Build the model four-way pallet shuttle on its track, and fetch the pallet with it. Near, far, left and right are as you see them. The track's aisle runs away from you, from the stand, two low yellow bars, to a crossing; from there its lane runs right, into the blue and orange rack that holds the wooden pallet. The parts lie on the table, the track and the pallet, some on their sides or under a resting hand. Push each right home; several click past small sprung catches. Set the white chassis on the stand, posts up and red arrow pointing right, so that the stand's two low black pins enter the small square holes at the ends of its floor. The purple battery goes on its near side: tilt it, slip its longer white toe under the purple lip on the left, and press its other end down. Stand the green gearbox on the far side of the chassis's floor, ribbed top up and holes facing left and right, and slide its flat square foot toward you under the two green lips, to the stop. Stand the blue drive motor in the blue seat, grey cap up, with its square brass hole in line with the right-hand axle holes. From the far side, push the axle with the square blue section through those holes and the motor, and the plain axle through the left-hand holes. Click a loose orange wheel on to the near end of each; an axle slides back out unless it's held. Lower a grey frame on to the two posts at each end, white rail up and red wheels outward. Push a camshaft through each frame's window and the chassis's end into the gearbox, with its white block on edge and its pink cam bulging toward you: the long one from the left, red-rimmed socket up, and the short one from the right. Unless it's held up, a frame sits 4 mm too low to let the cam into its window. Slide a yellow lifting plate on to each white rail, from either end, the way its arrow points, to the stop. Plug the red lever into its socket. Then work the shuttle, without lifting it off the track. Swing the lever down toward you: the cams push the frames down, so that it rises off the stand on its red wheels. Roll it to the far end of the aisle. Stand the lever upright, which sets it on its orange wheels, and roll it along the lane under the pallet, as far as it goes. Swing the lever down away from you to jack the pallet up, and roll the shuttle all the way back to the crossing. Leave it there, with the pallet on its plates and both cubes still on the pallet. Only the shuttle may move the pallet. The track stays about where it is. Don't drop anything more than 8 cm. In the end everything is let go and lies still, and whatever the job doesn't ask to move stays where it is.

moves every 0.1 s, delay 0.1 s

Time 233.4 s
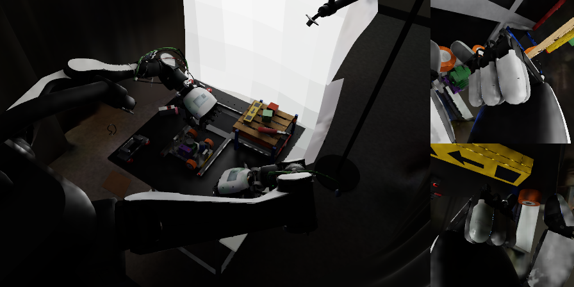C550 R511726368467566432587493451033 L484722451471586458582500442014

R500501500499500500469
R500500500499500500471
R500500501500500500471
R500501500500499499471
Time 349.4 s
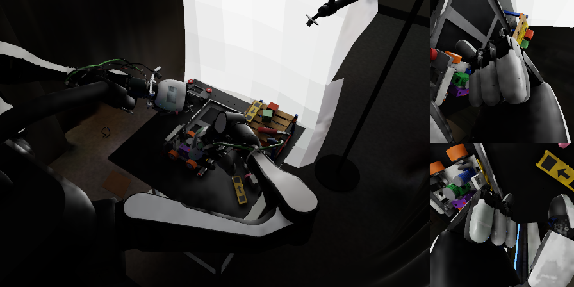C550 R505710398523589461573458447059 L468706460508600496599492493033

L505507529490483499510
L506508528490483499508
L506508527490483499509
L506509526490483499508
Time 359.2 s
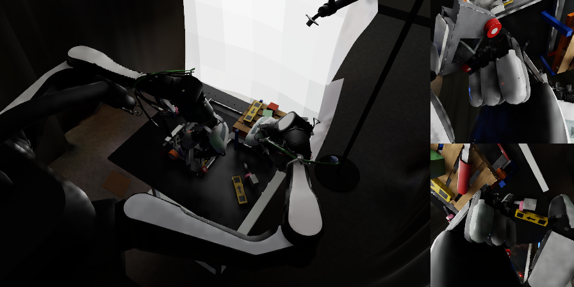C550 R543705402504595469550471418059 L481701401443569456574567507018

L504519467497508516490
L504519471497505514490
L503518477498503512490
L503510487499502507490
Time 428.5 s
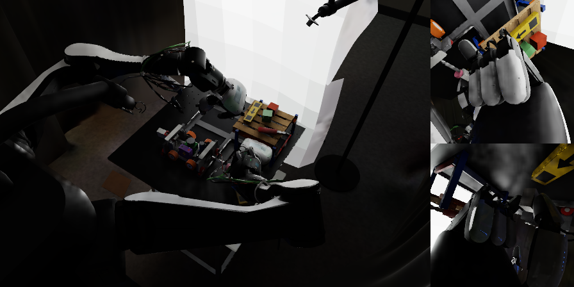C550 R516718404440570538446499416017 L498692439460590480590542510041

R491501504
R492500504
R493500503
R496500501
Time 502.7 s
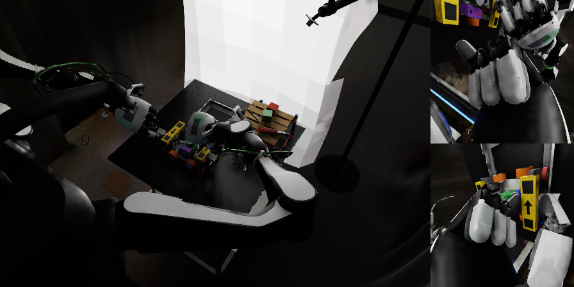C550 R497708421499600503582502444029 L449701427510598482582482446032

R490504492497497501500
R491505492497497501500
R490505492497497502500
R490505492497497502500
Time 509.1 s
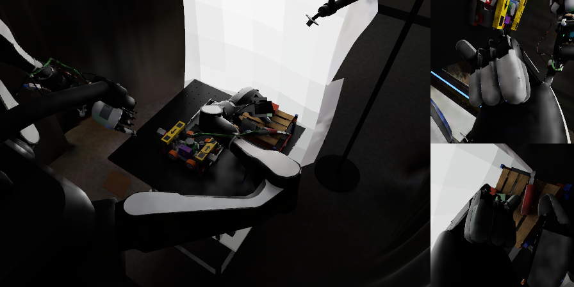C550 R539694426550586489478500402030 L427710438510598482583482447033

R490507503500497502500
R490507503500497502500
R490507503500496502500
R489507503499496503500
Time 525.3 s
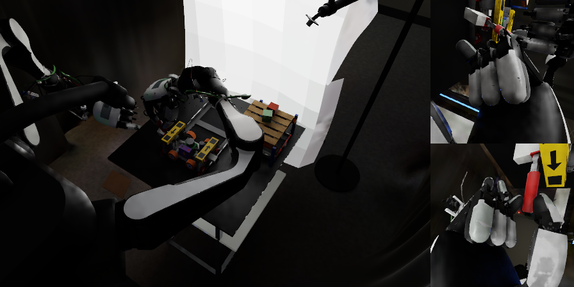C550 R457701435467576444584497446016 L429714447528596490581472448033

R502507503
R502507503
R502505503
R502506503
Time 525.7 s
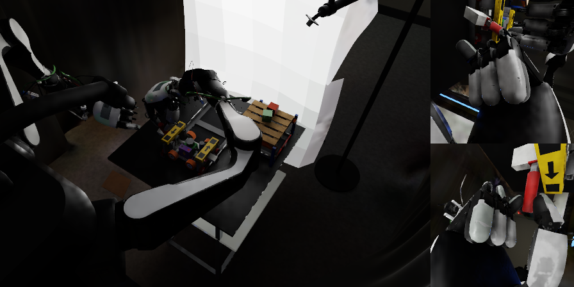C550 R458703436467576444584497446016 L429714447528596490581472448033

R502507503
R502507503
R502508503
R503509503
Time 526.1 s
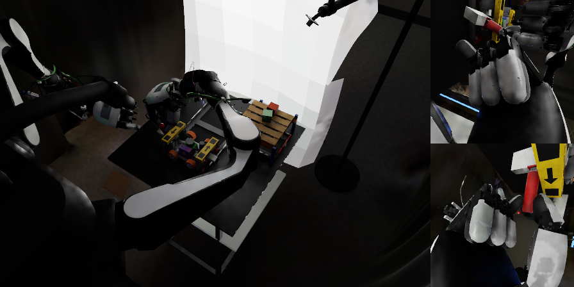C550 R458704436467576444584497446016 L429714447528596490581472448033

R502508503
R502507503
R500500500500500500490
R500500500
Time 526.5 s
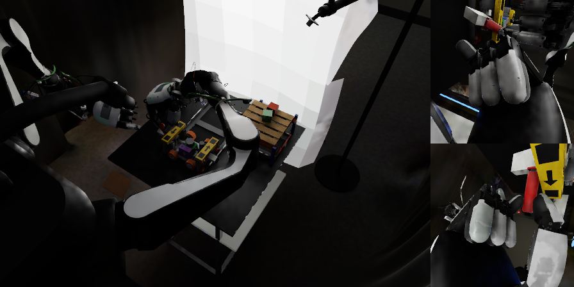C550 R458705436466575443584497446016 L429714447528596490581472448033

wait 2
R501503501
R501504502
R501506502500501499490
R501507502
R502509502501501497490
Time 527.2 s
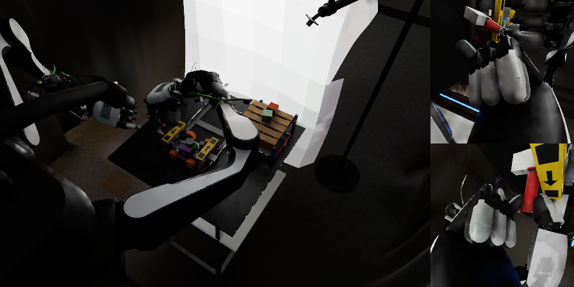C550 R458705436465575443584498446016 L429714447528596490581472448033

R502510503501502497490
R502509503501501497490
R502507502
R502507502
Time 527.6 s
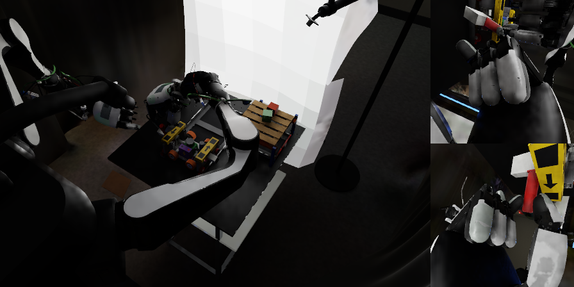C550 R458706437466575443584497445016 L429714447528596491581472448033

R502506502
R502506502
R502507502
R502506502
R502506502
R501503500
R500499499
R501500500501501499520
R501500500501501500520
R502500500500501500517
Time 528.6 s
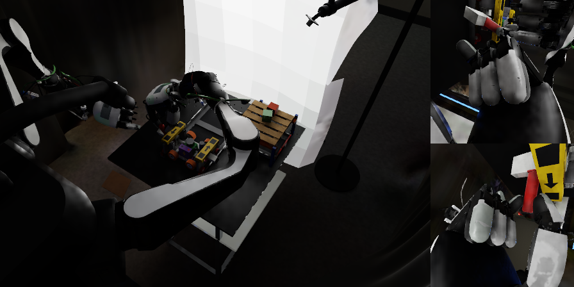C550 R458706437467576445583496444021 L429714447528596491581472448033

R501501499499500500510
R500501499500500500507
R500500500500500500506
R500500499499499500505
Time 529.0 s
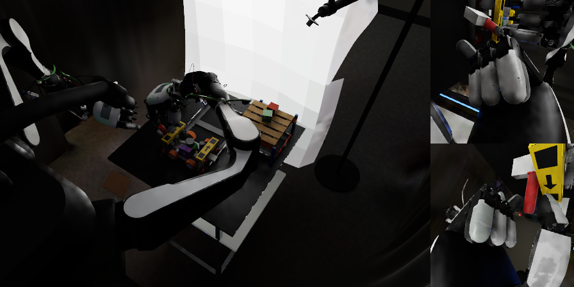C550 R458706437466577445583496444026 L429714447528596491581472448033

R500501499499500500505
R499501499500500500505
R499500499500500500505
R501492502
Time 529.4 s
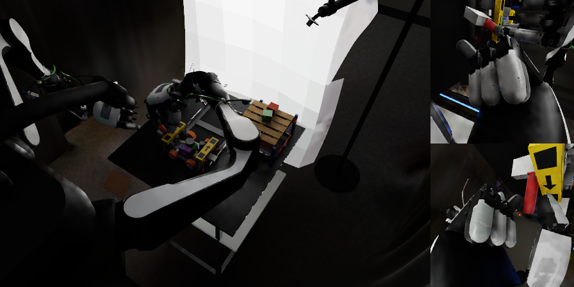C550 R458706437466577445583496444026 L429714447528596491581472448033

R503484506
R504476509
R503472509
R513479497502503499508
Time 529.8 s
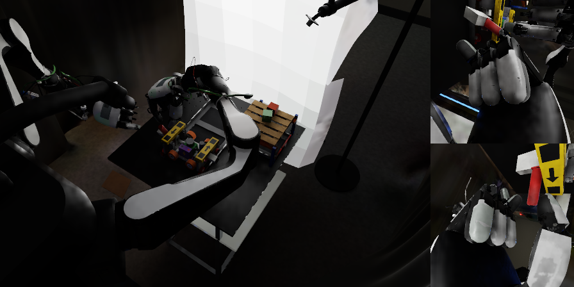C550 R460698440466576445582496443027 L429714447528596491581472448033

R524487486503507497508
R523495485502506497507
R530499485502508497511 L512492498501501503488
R533500483503511496510 L524484496502501506488
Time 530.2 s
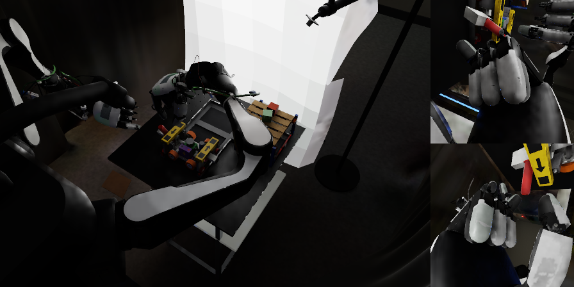C550 R467695435465579450578495437031 L430714447525596490581474448033

R529500483503509497509 L524482497504501505492
R532501483504510496512 L521483499504501504483
R535502481504512496511 L520485498503501506486
R535503479503511496509 L523483498504501505491
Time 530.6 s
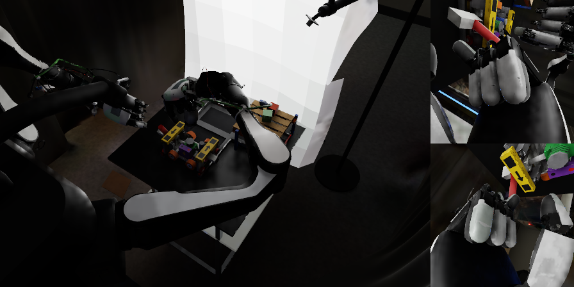C550 R476695428463583458569495428038 L439708445516598492582482446014

R537503479503512496513 L522483498505501504488
R538502478504512496512 L521485498504501504490
R535503478503511496510 L519486498504501503500
R536503478503512496510 L520486498504501503500
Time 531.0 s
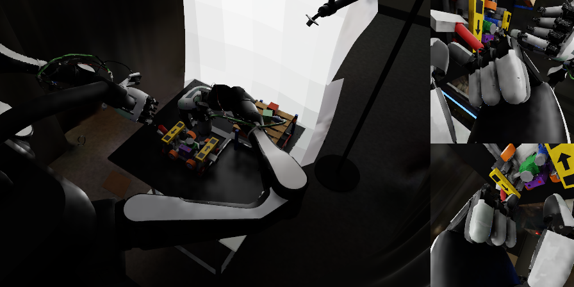C550 R489696421462587468559495419045 L446702444509599495583489445000

R537503478504512496509 L520487497503501503500
R535502478503512496507 L521487497504502502500
R536501477503512496506 L520488496503502503500
R535500477503512496505 L520488496503502503500
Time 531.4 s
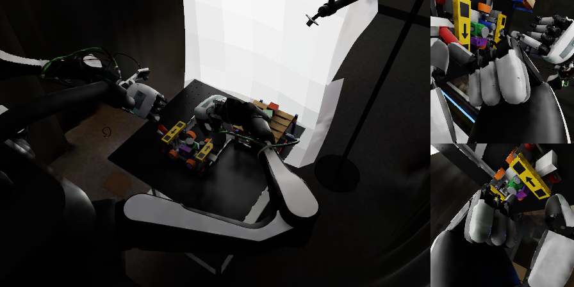C550 R500696414463590478546497411049 L452698442503600497583496444000

R532501478503511497505 L520488497503503503500
R523501486502508498505 L514492497503502501500
R518500488501507498505 L509496499
R516500489501506498505 L502499500
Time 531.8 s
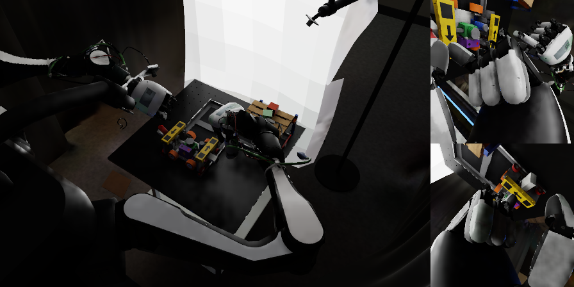C550 R509697408465592485536499407049 L458694442501600500582499443000

R515500489501505498505
R514500490501504499505
R511500492501504499505
R508501493500504500500
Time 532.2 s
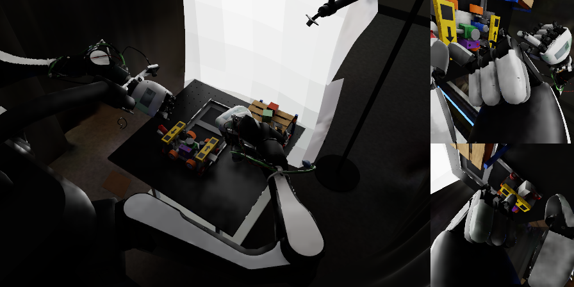C550 R514696405466593488531500405050 L458695442501600500582500443000

R507501494
R507500494500502499500
R507500494501503499500
R506500495
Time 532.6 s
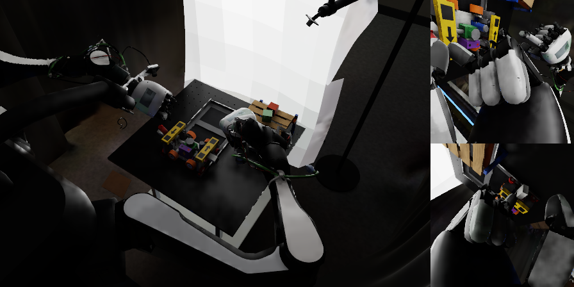C550 R517696403467594490528500404050 L458695442501600500582500443000

R503501496
R501501498
hold
hold
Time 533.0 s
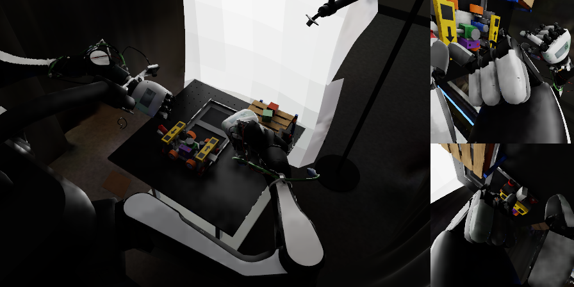C550 R518697403467594491527500404050 L458695442501600500582500443000

hold
L501503500
L501506500499501501500
L501508499
L501509500
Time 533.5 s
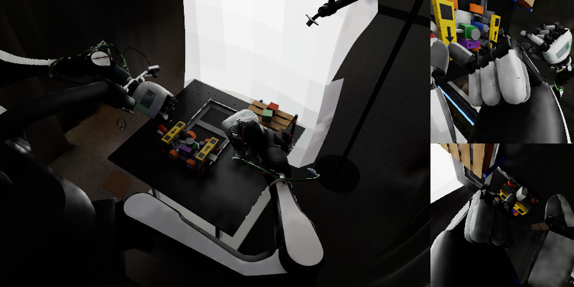C550 R518697402467594491527500404050 L458696441500600500581500442000

L500509501
L500506502
L500505501
L500506500
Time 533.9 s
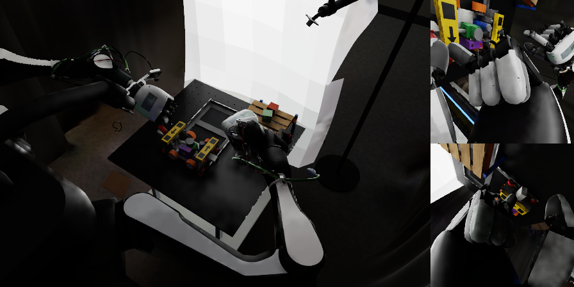C550 R518697402467594491527500404050 L458698441500600500581500441000

L499508500
L499507499
L498505497
L496503496
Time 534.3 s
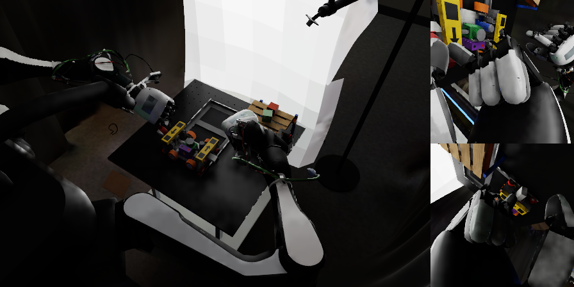C550 R518697402467594491527500404050 L458701441500600500581500442000

L496503496
L496502495
L495502494
L496501495
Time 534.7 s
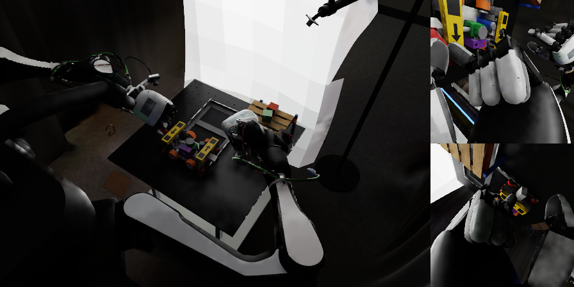C550 R518697402467594491527500404050 L457702439500600500581500442000

L495502495
L495502495
L495502495
L495502495
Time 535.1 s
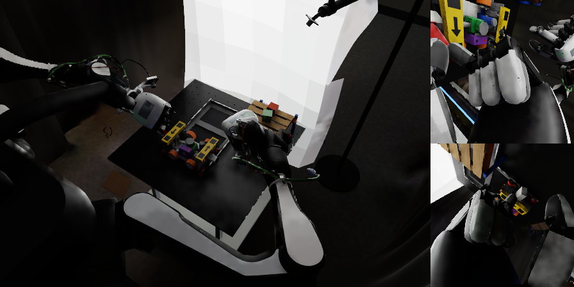C550 R518697402467594491527500404050 L456702437500600500581500442000

L495502494
L495503495
L495503495
L495504495
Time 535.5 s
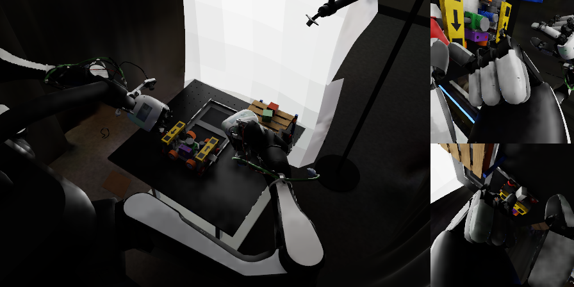C550 R518697402467594491527500404050 L455703435501600500581499442000

L495504495
L495504495
L495504495
L495504495
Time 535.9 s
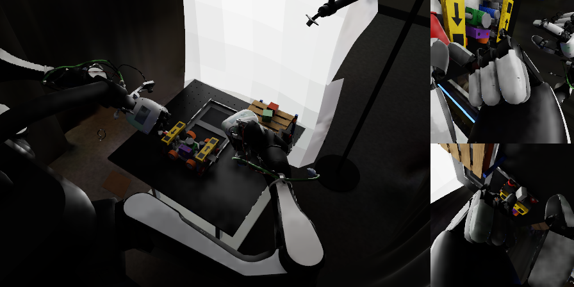C550 R518697402467594491527500404050 L453704433501600500581499442000

L495505495
L495506495
L495506495
L495506495
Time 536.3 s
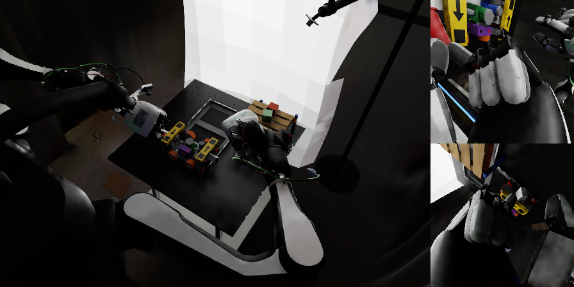C550 R518697402467594491527500404050 L452706431501600500581499442000

L495506496
L496506496
L496507496
L496507496
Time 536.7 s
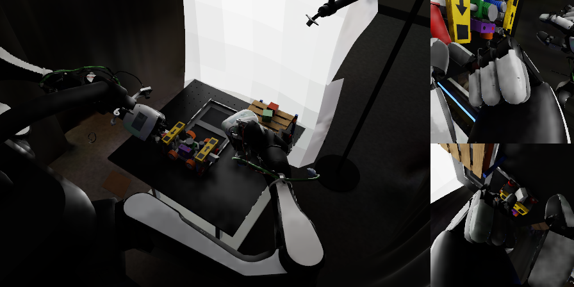C550 R518697402467594491527500404050 L451707430501600500581499442000

L496507497
L497507497
L497507497
L497507497
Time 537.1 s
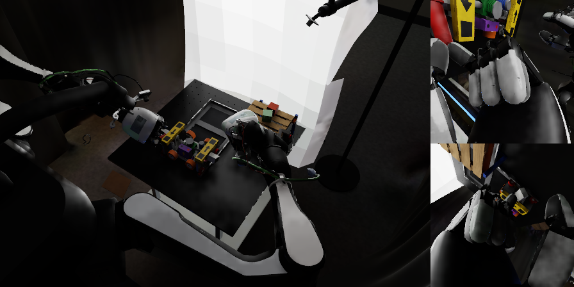C550 R518697402467594491527500404050 L450709429501600500581499442000

L497507497
L498508498
L498508498
L498508498
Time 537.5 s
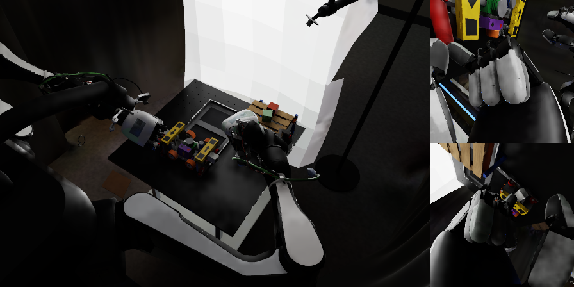C550 R518697402467594491527500404050 L450712428501600500581499442000

L498508498
L499507498
L499508498
L500508500
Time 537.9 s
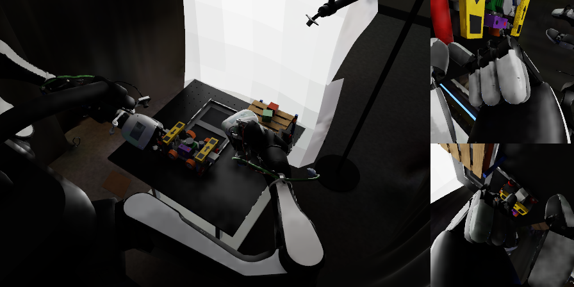C550 R518697402467594491527500404050 L449714427501600499581499441000

L499508500
L500505501
L499502501
hold
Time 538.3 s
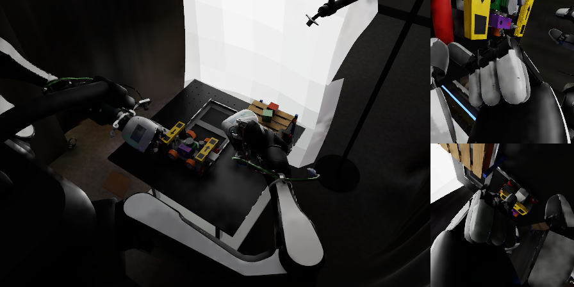C550 R518697402467594491527500404050 L449716427501600499581499441000

L500501502
L500501502
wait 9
L499494500
L499489499499500499500
L500484500
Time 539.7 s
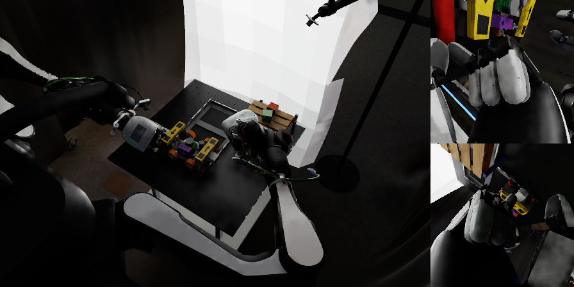C550 R518697402467594491527500404050 L449715428500600498582499443000

L500482499
L502479498
L502478498
L512484491502505499500
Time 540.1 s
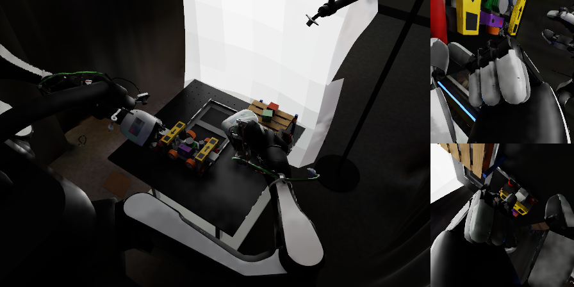C550 R518697402467594491527500404050 L449708427500600497582498443000

L522491484502509499500
L528496479502511498500
L529499479501511498500
L528503482500510499500
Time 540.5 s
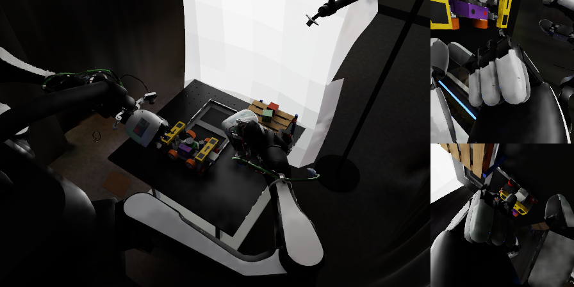C550 R518697402467594491527500404050 L457706421500600498575499434000

L527504487501509499500
L520503491501506499500
L517503492500505500500
L515503493500505500500
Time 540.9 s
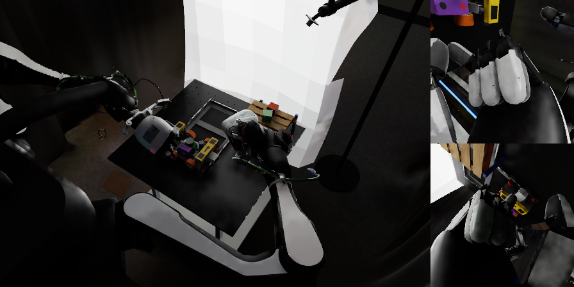C550 R518697402467594491527500404050 L464708417499600498570499428000

L515502495501505499500
L512501495500504499500
L510501495500503500500
L509501496500503500500
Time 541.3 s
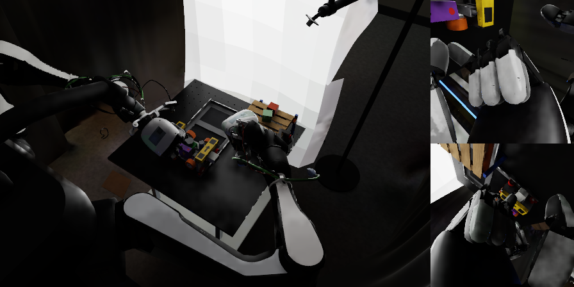C550 R518697402467594491527500404050 L468709416499600499567499426000

L509501496500503499500
L509501497
L507501497500502500500
L504499497
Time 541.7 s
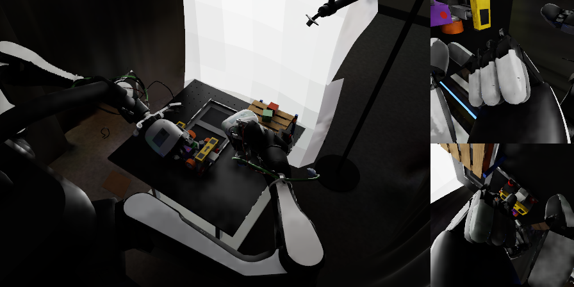C550 R518697402467594491527500404050 L471710415500600499565499424000

L502499498
hold
hold
L501501497502500496500
L502503495503500492500
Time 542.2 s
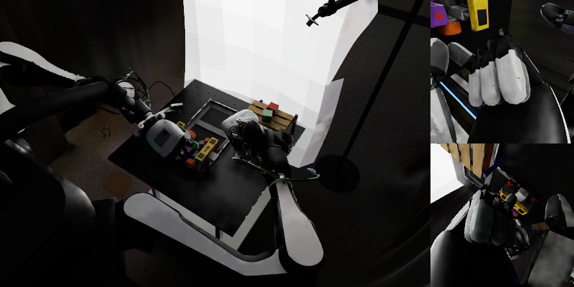C550 R518697402467594491527500404050 L473709416503600501564499423000

L499506491502499493500
L498506490501498494500
L499504493501498496500
L498505493501498495500
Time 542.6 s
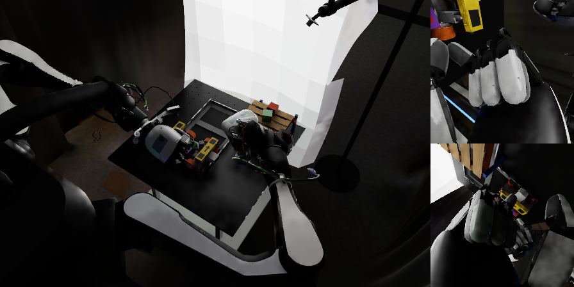C550 R518697402467594491527500404050 L473711413513599505565495424000

L500504493502499493500
L498507490500498494500
L500506490501498493500
L499505491500498496500
